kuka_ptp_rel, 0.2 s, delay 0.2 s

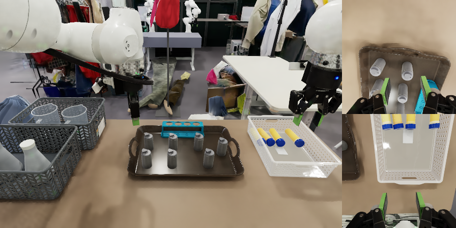R joints 8 -11 -7 -123 -1 113 4, 498 -400 208, -1 1 -100, -1 -100 -1, 54. L joints -52 22 32 -92 -12 111 -120, 597 130 152, 0 0 -100, 97 24 0, 54. Camera -17 0 532, 86 0 -51, 1 -100 0

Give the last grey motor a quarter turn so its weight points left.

R: GRIP(54.0)
L: PTP_REL {A1 -0.01, A2 0.04, A3 0.00, A4 0.08, A5 -0.02, A6 -0.03, A7 0.00}
L: GRIP(53.8)
